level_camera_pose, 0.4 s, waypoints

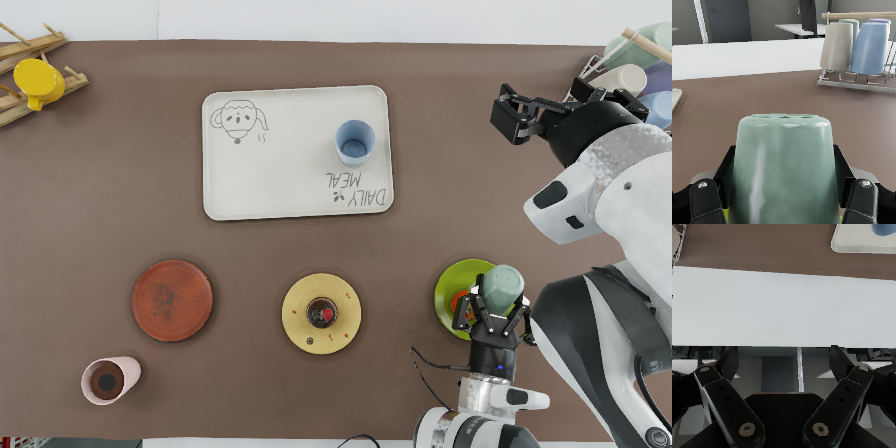R 251 505 232, -8 67 74, -100 -2 -9, 87. L 294 770 -6, 21 16 97, 98 2 -21, 68. Camera 862, 1 99 12, 100 -1 0
R563626308492567574400498491087 L573692248521516597598502479068

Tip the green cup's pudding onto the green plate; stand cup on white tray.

L573682251522517596597489480028
